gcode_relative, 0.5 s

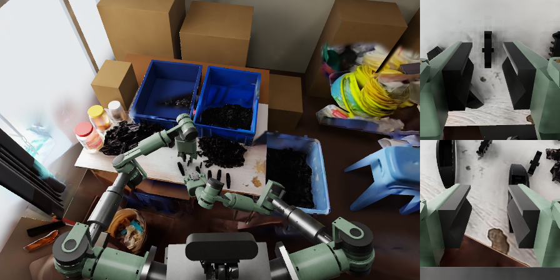R 438 87 47, 68 17 -71, 26 -97 2, 30. L 537 118 46, 0 0 -100, -18 -98 0, 23. Camera -117 36 1188, 56 -3 -83, -2 -100 1

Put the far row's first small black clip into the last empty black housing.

T1 G91 G1 X16.7 Y38.8 Z-6.7 A0.5 B0.0 C5.8 S31.8
T2 G91 G1 X0.0 Y0.0 Z0.0 A0.0 B0.0 C0.0 S22.9
